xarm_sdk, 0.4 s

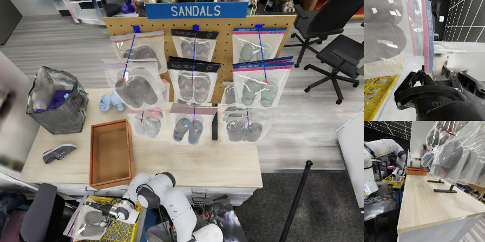R 468 584 -22, 58 81 0, -2 1 100, 60. Camera 10 -1 1447, 48 -12 -87, -35 -94 -6
arm.set_servo_cartesian([468.4, 583.5, -22.2, 89.9, 1.2, 144.3])
arm.set_gripper_position(587)

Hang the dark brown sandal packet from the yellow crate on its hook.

arm.set_servo_cartesian([465.2, 585.8, -30.1, 90.6, 1.5, 145.0])
arm.set_gripper_position(591)
